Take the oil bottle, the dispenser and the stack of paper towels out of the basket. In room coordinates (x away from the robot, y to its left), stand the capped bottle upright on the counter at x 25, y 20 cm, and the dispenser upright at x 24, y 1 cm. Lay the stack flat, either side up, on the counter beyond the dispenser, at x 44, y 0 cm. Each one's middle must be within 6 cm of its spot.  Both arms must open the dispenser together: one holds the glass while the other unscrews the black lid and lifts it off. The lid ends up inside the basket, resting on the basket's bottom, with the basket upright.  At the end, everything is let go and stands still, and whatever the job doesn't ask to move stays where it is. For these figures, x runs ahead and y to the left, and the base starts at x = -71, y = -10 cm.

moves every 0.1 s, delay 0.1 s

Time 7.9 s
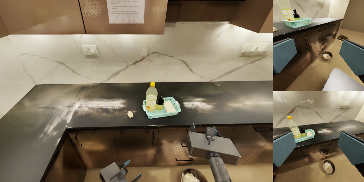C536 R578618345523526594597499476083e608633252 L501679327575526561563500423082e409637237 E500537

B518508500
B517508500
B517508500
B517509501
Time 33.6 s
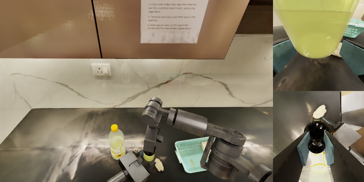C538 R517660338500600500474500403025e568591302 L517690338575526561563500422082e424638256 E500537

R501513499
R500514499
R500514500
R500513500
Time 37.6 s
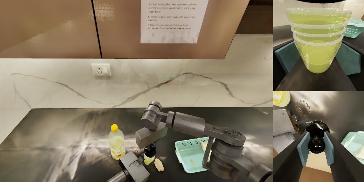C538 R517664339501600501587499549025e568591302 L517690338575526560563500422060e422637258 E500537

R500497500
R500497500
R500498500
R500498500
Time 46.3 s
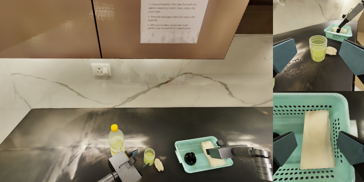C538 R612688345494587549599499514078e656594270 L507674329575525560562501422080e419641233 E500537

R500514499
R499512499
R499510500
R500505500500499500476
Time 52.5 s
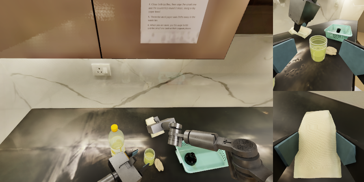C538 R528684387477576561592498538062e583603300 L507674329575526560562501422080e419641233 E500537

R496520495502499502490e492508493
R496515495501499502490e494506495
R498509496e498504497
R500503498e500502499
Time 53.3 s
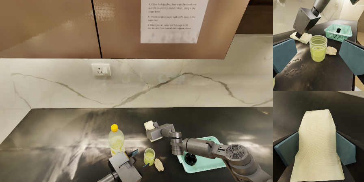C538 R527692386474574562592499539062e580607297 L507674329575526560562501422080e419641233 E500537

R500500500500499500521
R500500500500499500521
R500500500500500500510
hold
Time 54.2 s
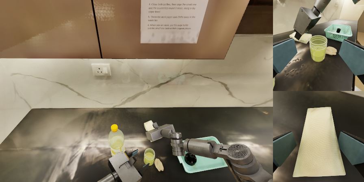C538 R526692384473574562591499540082e582606298 L507674329575526560562501422080e419641233 E500537

R504488495
R503488495
R502488494
R503488495e515502499
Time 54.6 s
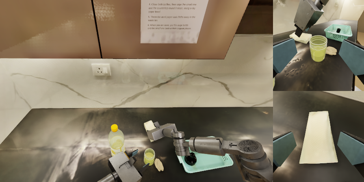C538 R528687381473574562591499540082e591604300 L507674329575526560562501422080e419641233 E500537

R503488495e514503498
R502489494
R503489494
R502494497
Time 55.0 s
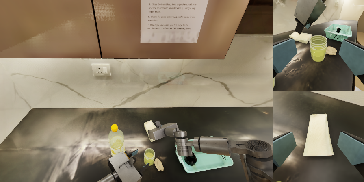C538 R529681379473574562591499540082e596604300 L507674329575526560562501422080e419641233 E500537

hold
hold
hold
hold
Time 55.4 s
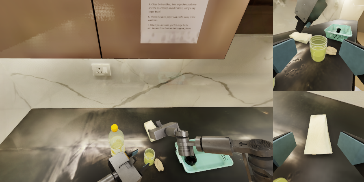C538 R529680378473574562591499540082e598603300 L507674329575526560562501422080e419641233 E500537

hold
hold
hold
hold
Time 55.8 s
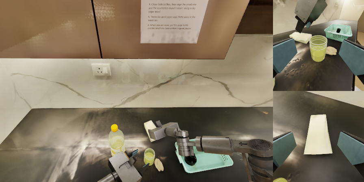C538 R529680378473574562591499540082e598603300 L507674329575526560562501422080e419641233 E500537

hold
hold
hold
hold
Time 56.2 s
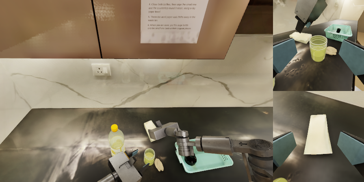C538 R529680378473574562591499540082e598603300 L507674329575526560562501422080e419641233 E500537

hold
hold
hold
hold
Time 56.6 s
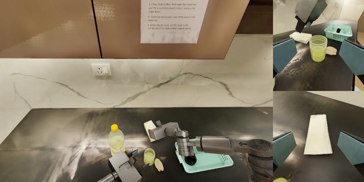C538 R529680378473574562591499540082e598603300 L507674329575526560562501422080e419641233 E500537

done
